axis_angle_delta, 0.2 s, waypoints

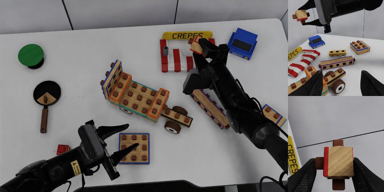R 452 -189 254, 94 28 -18, 25 -22 94, 42. L 227 11 237, 42 -88 -23, -91 -42 -8, 45. Camera 24 -13 940, 40 -2 -92, -6 -100 0

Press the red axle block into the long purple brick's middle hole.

right position: -2.6 3.4 1.1; rotation: -0.58 -0.40 0.71 12.7; gripper: 0.0
left position: 0.0 0.0 0.0; gripper: 4.5
